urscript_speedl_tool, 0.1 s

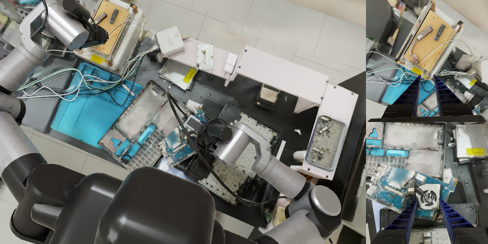R 59 1045 104, -36 90 24, 55 0 84, 59. L -299 931 404, 2 96 29, 98 -8 17, 35. Camera 1123, 0 99 13, 100 0 0

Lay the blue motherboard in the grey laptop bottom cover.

speedl(in_tool([0.050, -0.009, 0.024, 0.04, 0.00, -0.11]), a=5) # right
rq_move(157) # right
speedl(in_tool([-0.032, -0.013, -0.013, 0.05, -0.08, -0.16]), a=5) # left
rq_move(168) # left
